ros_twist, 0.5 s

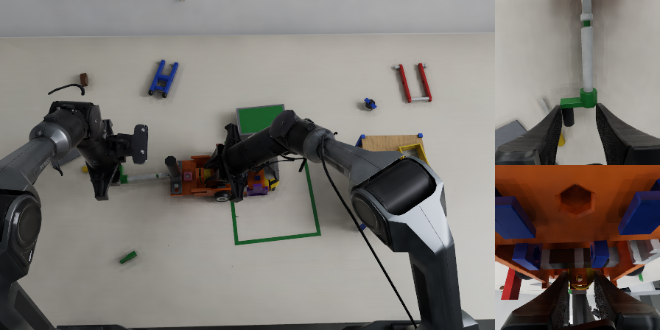R 345 70 39, -4 70 -72, -100 -5 1, 30. L 347 272 48, 1 1 -100, -100 -5 -1, 39. Camera 3 3 850, 41 -1 -91, -2 -100 0

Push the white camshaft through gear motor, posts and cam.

right_twist: {linear: {x: 0.001, y: -0.001, z: -0.005}, angular: {x: 0.00, y: -0.02, z: 0.00}}
right_gripper: {position: 0.000}
left_twist: {linear: {x: 0.000, y: 0.000, z: 0.000}, angular: {x: 0.00, y: 0.00, z: 0.00}}
left_gripper: {position: 0.000}
